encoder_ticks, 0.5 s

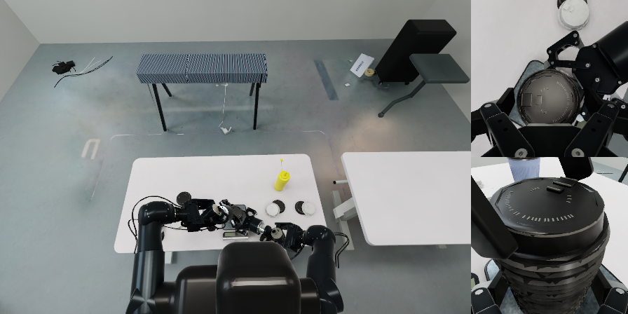R joints 49 -14 -22 70 66 27 9, 347 -12 65, 45 78 -44, 86 -50 0, 84. L joints -85 6 21 -86 -107 21 -17, 350 -15 145, 25 -44 -86, -87 -49 -1, 87. Camera 56 4 1252, 49 -1 -87, -2 -100 1
2604,1885,1799,2840,2798,2358,2153,84,1079,2115,2284,1073,830,2290,1851,87

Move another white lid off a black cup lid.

2649,1768,1762,3005,2767,2292,2223,87,1222,2243,2368,977,1054,2017,1837,87
